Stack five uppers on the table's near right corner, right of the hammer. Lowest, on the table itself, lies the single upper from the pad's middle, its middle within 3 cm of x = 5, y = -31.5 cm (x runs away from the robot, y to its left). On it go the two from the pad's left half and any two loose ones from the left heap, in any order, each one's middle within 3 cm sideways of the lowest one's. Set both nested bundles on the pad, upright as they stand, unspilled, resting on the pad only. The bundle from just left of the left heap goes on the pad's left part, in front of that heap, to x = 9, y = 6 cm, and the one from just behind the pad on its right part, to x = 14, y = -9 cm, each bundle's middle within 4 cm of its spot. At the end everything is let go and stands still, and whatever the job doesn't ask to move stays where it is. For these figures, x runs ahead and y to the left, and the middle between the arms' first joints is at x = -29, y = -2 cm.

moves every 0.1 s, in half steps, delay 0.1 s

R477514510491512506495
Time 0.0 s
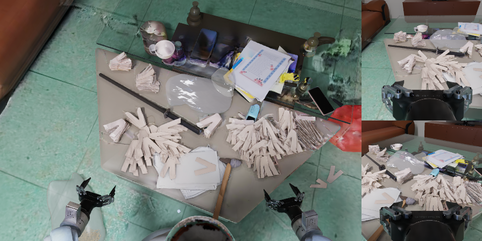C566 R598792308481558579597501522103e586752162 L431793315521560577596503471104e439754168

R457530520480524512495
R434526530481526516491e654442520
R431538521474524515493e687438553
R428548515470528516490e672474592
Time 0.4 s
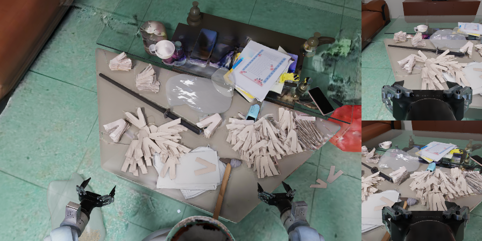C566 R592795313489565576599510505096e598750166 L431793315521560577596503471104e439754168

R424552516468530516493e628524621
R422552518468530516491e574572635
R423548522468530516494e517608637
R426540528472530515491e472622633
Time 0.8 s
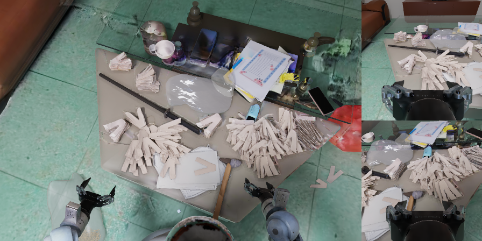C566 R581805316496577563596520482086e616754184 L431793315521560577596503471104e439754168

R431532535477528517493e447612624
R435530536481526516490
R443532535480526514493
R439534532479528516491e584480670
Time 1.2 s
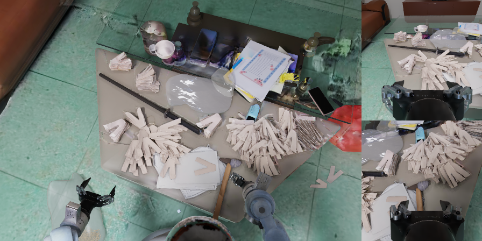C566 R568812321500587549587524458075e611773210 L431793315521560577596503471104e439754168

R443534531478528514493e682392729
R464540527475530507490e650378731
R465544529473532507493e566408695
R466538537477528506491
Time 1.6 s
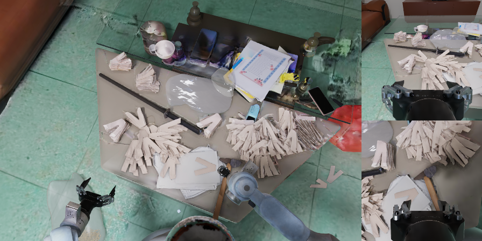C566 R554819326496594533573525436064e626764244 L431793315521560577596503471104e439754168

R454534535477528510494
R453536531478530512491e466492581
R457534532480530512493
R460536526478528512490
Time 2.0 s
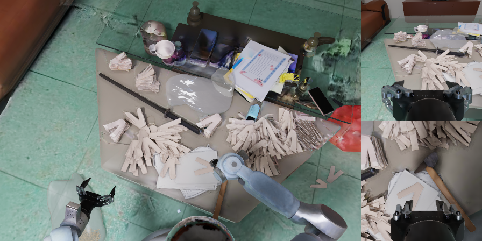C566 R544826331493598518556519419054e622760266 L431793315521560577596503471104e439754168

R459536522476530513493e461506544
R466536523479528510495e469498542
R471536522485520507500
R476532513489516506500
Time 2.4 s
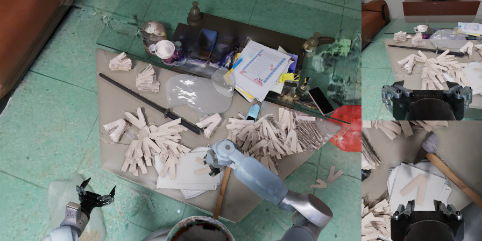C566 R535833335487599505538509408046e614761274 L431793315521560577596503471104e439754168

R487518508494510503500e495488519
R491516506494508503500e502484520
R493516507492508503500
R491518506492510503500
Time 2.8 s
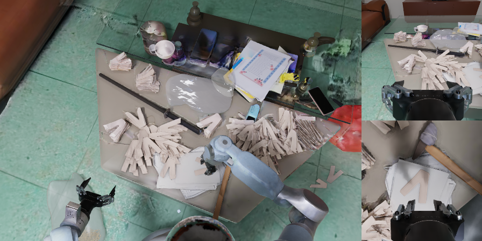C566 R532838336484599500531505405046e612761277 L431793315521560577596503471104e439754168

R491514506494508503500
R492512501494506503500
R492512503496506503500
R492512503496506503500e497498505
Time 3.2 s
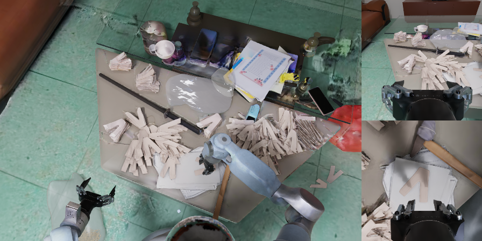C566 R530840337481598497526502403046e609762278 L431793315521560577596503471104e439754168

R492510501496506503500e497498505
R497508505496504501500
R496504503
hold
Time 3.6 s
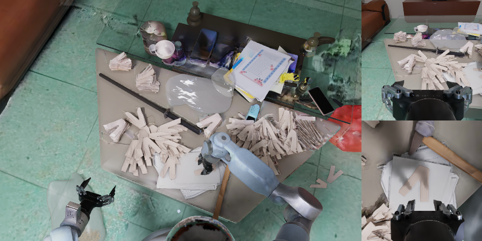C566 R528842337480598495523500403046e608763279 L431793315521560577596503471104e439754168

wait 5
R502504500
R506510499
R508512499
R508514499
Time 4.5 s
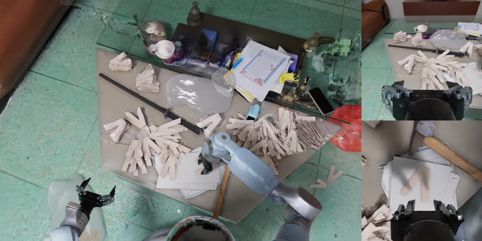C566 R529843337480598495523500403046e608763279 L431793315521560577596503471104e439754168

R508514501
R508514499
R508512499
R508514499
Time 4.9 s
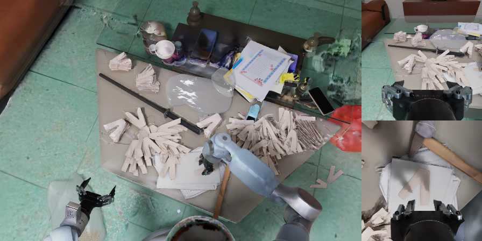C566 R530845337480598495523500403046e608763278 L431793315521560577596503471104e439754168

R508514501
R508514499
R506514499
R504514499
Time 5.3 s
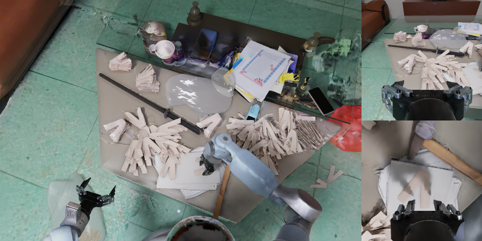C566 R531847337480598495523500403046e608764277 L431793315521560577596503471104e439754168

R504514497
R500516498e494512489
R500512498e494512489
R499510496
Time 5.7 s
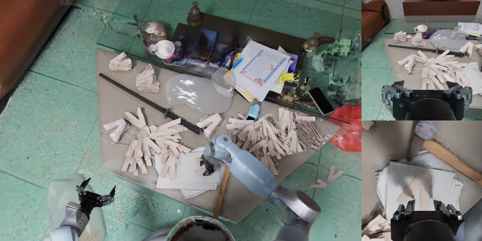C566 R531850338480598495523500403046e607765276 L431793315521560577596503471104e439754168

R502512500
R502514500
R502514500
R500500500
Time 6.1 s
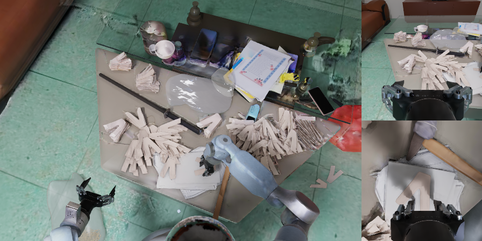C566 R531851338479598495523499403045e606766276 L431793315521560577596503471104e439754168

hold
hold
hold
R500502500500500500465
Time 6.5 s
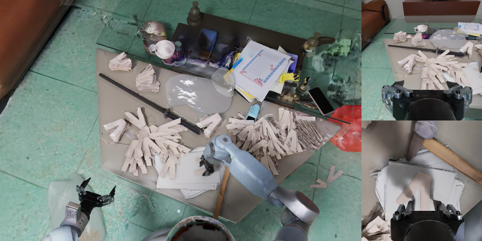C566 R531851338479598495523499403044e606766276 L431793315521560577596503471104e439754168

R500502500500500500465
R500502498500500500475
R500502498500500500487
R500502498500500500487
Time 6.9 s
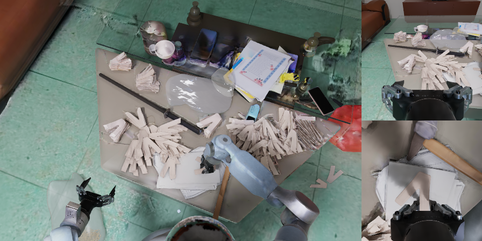C566 R531851338480598495523500403023e607766276 L431793315521560577596503471104e439754168

R502500498500500500487
R500470498
R500442500
R498452509
R498478509
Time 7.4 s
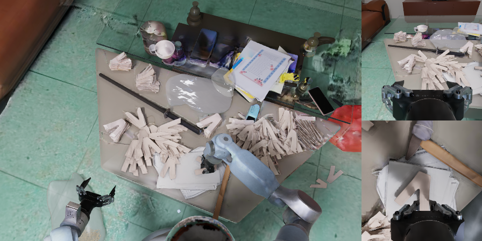C566 R531845337480598494523499403023e608765276 L431793315521560577596503471104e439754168

hold
hold
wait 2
R524488489500494500490
R551478476500488500490
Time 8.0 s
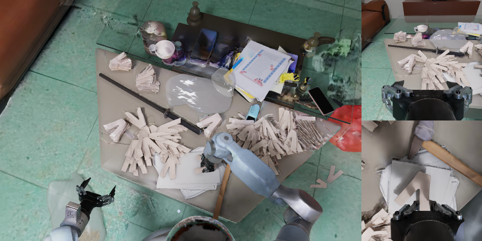C566 R532844337480598494524499403023e610763276 L431793315521560577596503471104e439754168

R564478472500488500490
R557478469500488502490
R557482469500488502490
R559484469500488500490
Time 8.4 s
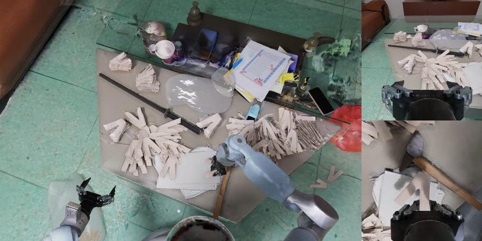C566 R544840331480598492532499405023e619759271 L431793315521560577596503471104e439754168

R559490467500488500490
R559492467502486500490
R561494466502486500490
R559494467500486500490
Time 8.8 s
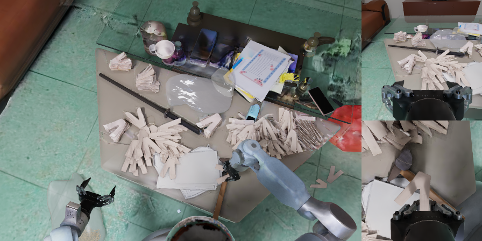C566 R557838324481598491541499409023e629754263 L431793315521560577596503471104e439754168

R561496468500486500490
R561498468500486502490
R563500466500488500490
R563502466500488500490
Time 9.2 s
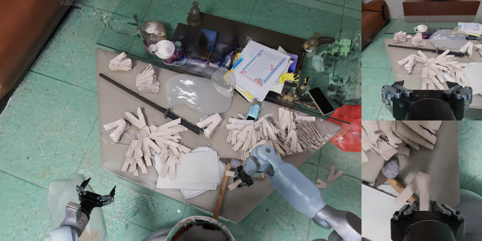C566 R570837317482598489550499413023e637747255 L431793315521560577596503471104e439754168

R557512469500486500490
R558524471500484500490
R545538478500490500490
R534544484e500510478
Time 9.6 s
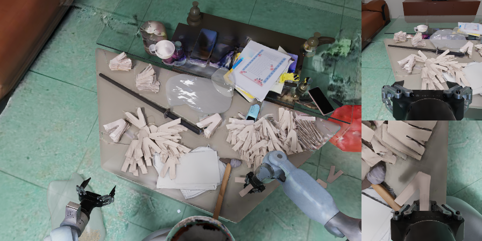C566 R581840312482598487558500419023e642741249 L431793315521560577596503471104e439754168

R522540488e495516483
R511522494
R508520499
R505522503
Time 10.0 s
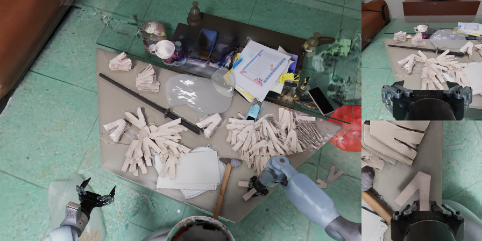C566 R585846309483598487559499419023e642743246 L431793315521560577596503471104e439754168

R504524499
R502520500
R502518500
R502516500
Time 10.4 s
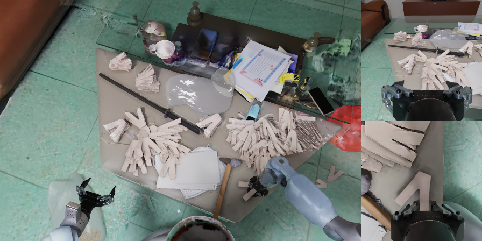C566 R586850310483598487558500419023e641744246 L431793315521560577596503471104e439754168

R502514498
R502514498e493514493
R502514498e492516491
R500508500500502500515
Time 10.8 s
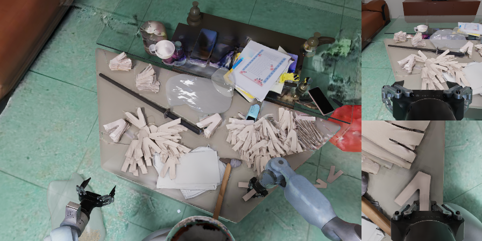C566 R586853309483598487559499419023e640746246 L431793315521560577596503471104e439754168

R500502502500500500515
R500500502500500500512
hold
hold
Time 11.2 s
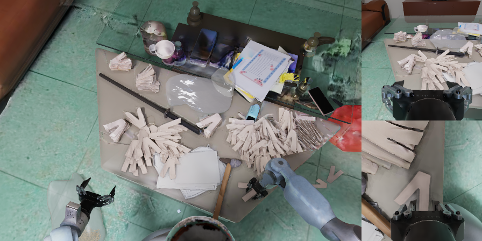C566 R586854309483598487558499419037e640746245 L431793315521560577596503471104e439754168

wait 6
R502472502
R503444504
R498428509
R491428508
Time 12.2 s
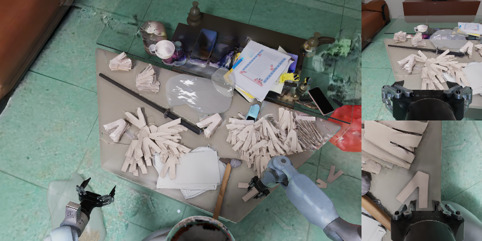C566 R587847309483598486558499418037e641744245 L431793315521560577596503471104e439754168

R470444512504492499505
R451458519508488497505
R430478519508486499507
R428492519508484499505
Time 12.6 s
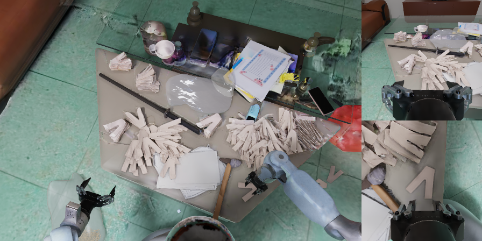C566 R581837313486598489562500421041e641744248 L431793315521560577596503471104e439754168

R430498515506484497508
R430498515506486497506
R430498519506486497508
R430500517506486497505e472508556
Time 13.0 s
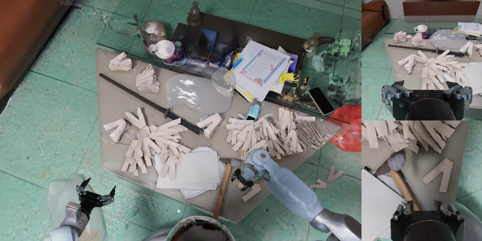C566 R567836317489599492570502428050e635750256 L431793315521560577596503471104e439754168

R430500519508486497507e474500560
R436498518507486495505
R432498517506486497508
R432500519506486497506
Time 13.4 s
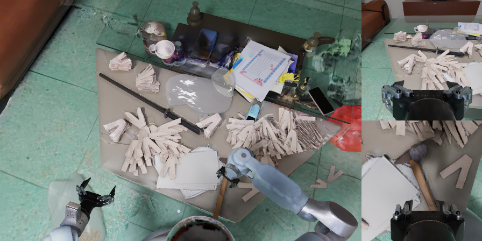C566 R553836321493600496576503435058e628753266 L431793315521560577596503471104e439754168

R434502518505486495508e463494564
R434502516505486495505e464484568
R439500521507486495507
R435500520508486497505
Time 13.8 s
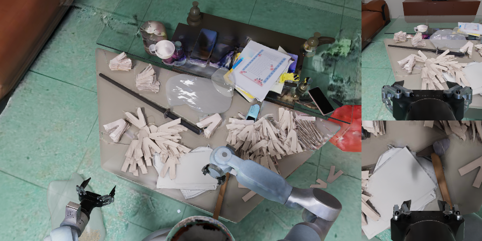C566 R539836325496600500582504443066e619754278 L431793315521560577596503471104e439754168

R434502518506486497508
R436502518505486495506e450482560
R436502518505486495508e451472564
R439502521507486495505
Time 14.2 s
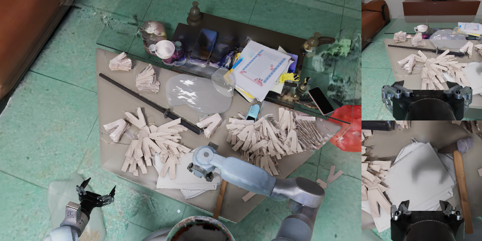C566 R525836328498600504588504452075e608754288 L431793315521560577596503471104e439754168

R436506516507488495508
R435508514507488495506
R435510510505486495500e440476548
R439512509505486495500e440468550
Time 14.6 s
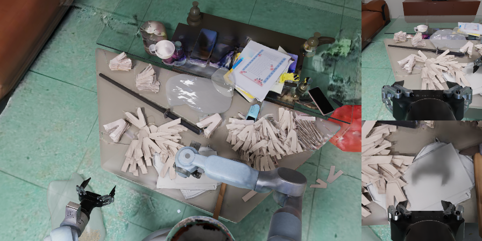C566 R511837331500600509592503460083e596753296 L431793315521560577596503471104e439754168

R446512514507488495500
R454514506505490495500
R464514503504492497500e458478526
R480508502e476466527
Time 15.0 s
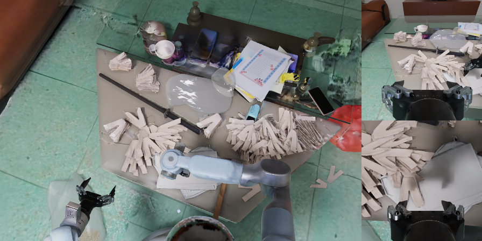C566 R500839333502599513595502468084e585749303 L431793315521560577596503471104e439754168

R489504506504496497500
R484506503502494498500
R479508498502494498500
R484508501e477476517
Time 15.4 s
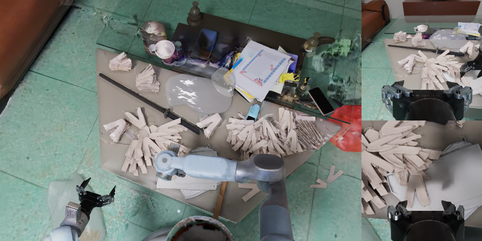C566 R496840333503599515596502471084e580745306 L431793315521560577596503471104e439754168

R488506500e479472518
R493502507504496497500
R492506501
R487506498
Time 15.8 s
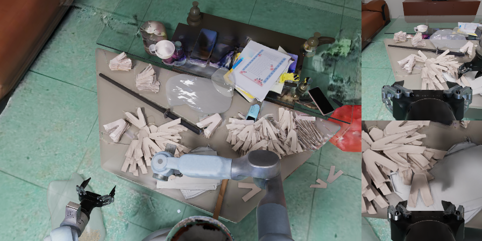C566 R493840334503599516596501473084e576742309 L431793315521560577596503471104e439754168

R492506499
R496504499
R500504498e497490505
R500502498e497490505
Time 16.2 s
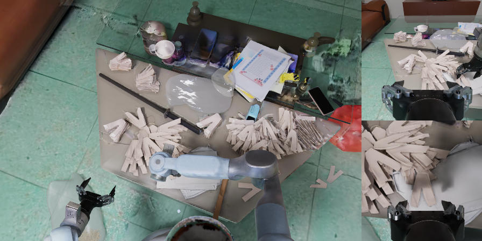C566 R491841334503599516596501473084e575743309 L431793315521560577596503471104e439754168

hold
hold
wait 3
R503522516500498500500
R503540536
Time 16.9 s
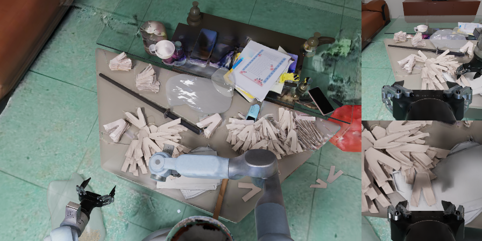C566 R491842334503599516597501474084e574742309 L431793315521560577596503471104e439754168

R507532527
R505528513
R499534504
R502534502
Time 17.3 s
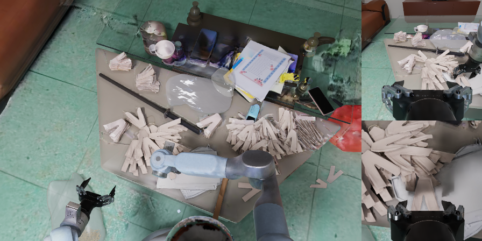C566 R491848339503599516597501474084e573743309 L431793315521560577596503471104e439754168

R502524500
R500512500500498500465
R500506498500498500465
R500502500500500500474
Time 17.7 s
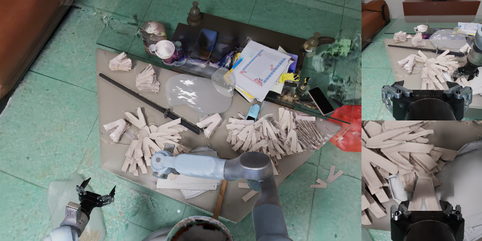C566 R492852339503599516597501475070e571745308 L431793315521560577596503471104e439754168

R500500500500500500484
R500500500500500500484
R500500500500500500484
R499472492
R499444484
R492454491e511494502
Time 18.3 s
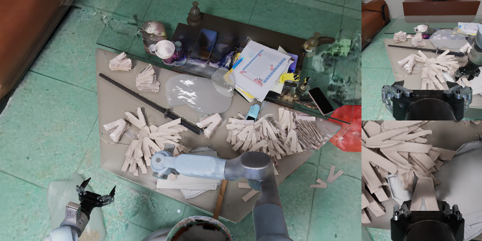C566 R492849338504599516597500475065e572745308 L431793315521560577596503471104e439754168

R493482497e504504497
R499500496
hold
hold
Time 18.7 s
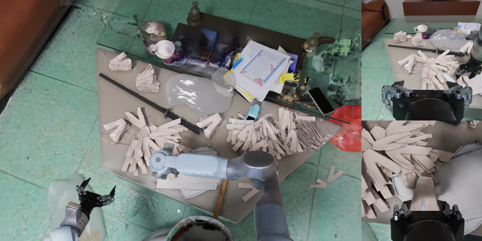C566 R492845337503599516597501475065e574744308 L431793315521560577596503471104e437754169

hold
R527492493498510498490 L497510527494506503500
R555484488496518499490 L494522554487512505500
R565482486496520501490 L492522569487514506496e377520586
R560480485496520501490 L492522569487514506500e338460583
R560480483496520499490 L492526567485514507495
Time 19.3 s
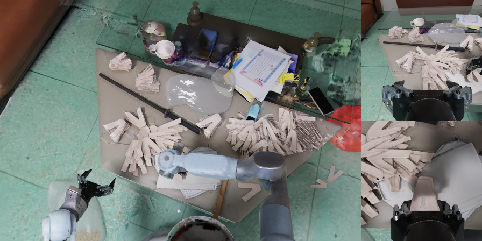C566 R503843335506599513593499463065e583743307 L430796325525567570593503464102e420756181

R561480487496520501490 L489536561483516509500
R561484487496520501490 L488538559483514509500
R563486486496520499490 L487532563485512507500e398424620
R562488483494520501490 L487530563483514509495e417426625
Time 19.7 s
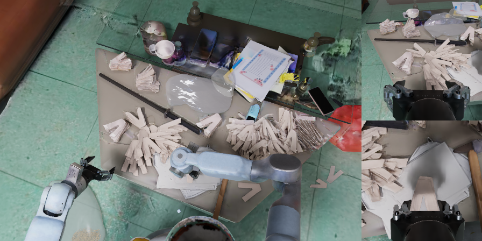C566 R516840332508599509586497450065e594742304 L429802338528575560589503455099e391741202

R564488484494522501490 L483530564483514509495
R566492484496522499490e553486480 L484526566485514507494
R562492483496522499490 L484526568485512507500e466436626
R564494484496520499490 L482526570485512509500e485468617
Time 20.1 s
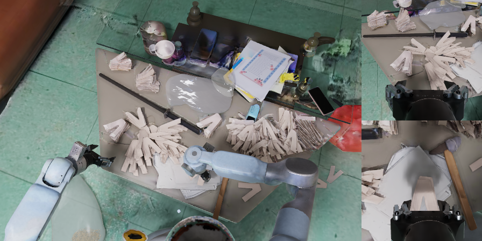C566 R529838328509600503577495436065e605740300 L428808350531582548584501445093e379729227

R565494486496522501490 L479524571488512510500
R566498484494522501490 L485524576487514506500
R564500484494522501490 L486522578485514507500
R562500484496522499490 L482524579483514509493e522482622
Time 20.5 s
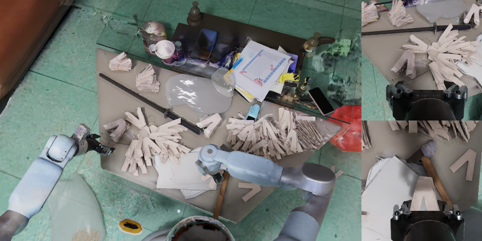C566 R544837325510599498566492425065e616738294 L426814362531588536578498437092e378726249

R564498484496520499490 L482524579484514511493
R564498484496520501490e544504453 L482526577488512510494
R567500486496522501490e544506449 L484530570487512508500
R564502482494522499490 L487538563487510506500
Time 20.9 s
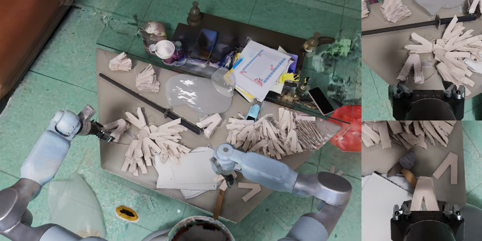C566 R557837322509599493554489417065e625737286 L425820376529593522570495429086e386725272

R564500484494522499490 L489540563487508506500
R567500486496522499490 L488546557485510507500
R569502487496522499490e533502449 L490548555485510507500
R563512486496524499490e525512451 L486528533493504505500
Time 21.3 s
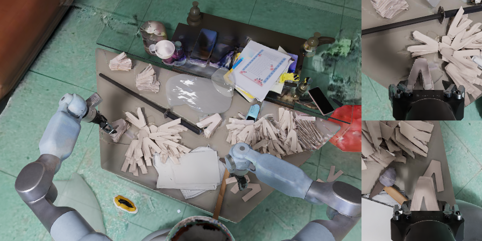C566 R571837319509599488540485410065e633735277 L425829387527596509563490423085e399728291

R561524487494526499490 L482508513
R549536489496516501490 L484500501
R536540495500506500490
R523536494e500524480
